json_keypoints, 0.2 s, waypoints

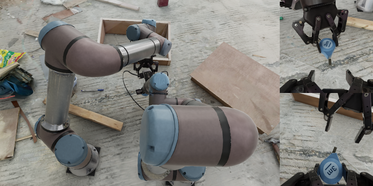R 402 -29 74, 39 19 -90, 45 -89 1, 54. L 493 -18 90, -50 -2 -87, -4 100 0, 75. Camera -141 -34 920, 53 4 -85, 11 -99 3
{"right": {"points": [355.1, -52.0, 182.0, 385.7, 4.3, 74.0, 419.1, -62.0, 74.4]}, "left": {"points": [552.6, -15.1, 194.3, 490.5, 30.0, 90.4, 494.7, -65.4, 90.4]}}

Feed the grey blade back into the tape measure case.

{"right": {"points": [355.2, -52.0, 182.1, 394.7, -13.4, 74.2, 410.2, -44.2, 74.3]}, "left": {"points": [554.8, -12.7, 196.2, 492.7, 32.8, 92.3, 496.9, -63.1, 92.2]}}
